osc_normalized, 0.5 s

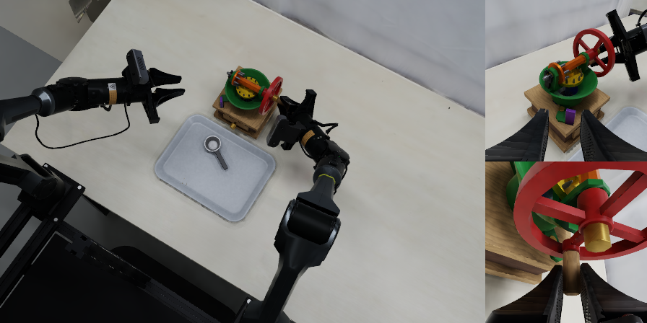R 475 -69 117, 46 78 -41, 64 2 77, 13. L 341 143 209, 70 -61 -37, -65 -76 0, 26. Camera -31 -272 1307, 26 17 -95, 54 -84 0

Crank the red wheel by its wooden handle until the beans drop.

[0.008, 0.001, 0.005, 0.000, 0.000, 0.000, 0.83, 0.000, 0.000, 0.000, 0.000, 0.000, 0.000, 0.48]
